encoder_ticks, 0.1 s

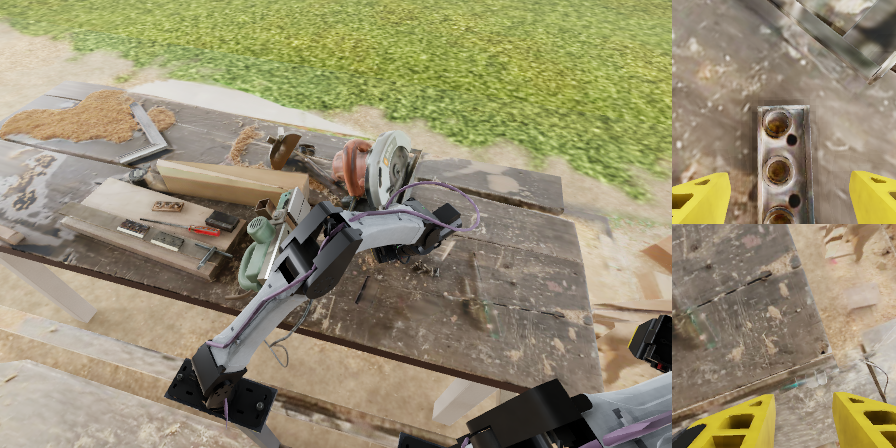R joints -56 77 84 -74 -18 -36, 203 -436 266, 47 -13 -87, -27 -96 -1, 29. L joints -40 140 113 -54 -34 -76, 444 -20 34, 46 35 -82, 63 -78 2, 62. Camera -107 -44 777, 60 19 -78, 30 -95 0
1416,2921,3001,1204,1840,1641,29,1597,3644,3338,1433,1661,1178,62

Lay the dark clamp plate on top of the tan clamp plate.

1416,2921,3001,1204,1840,1641,29,1602,3672,3334,1450,1657,1186,61
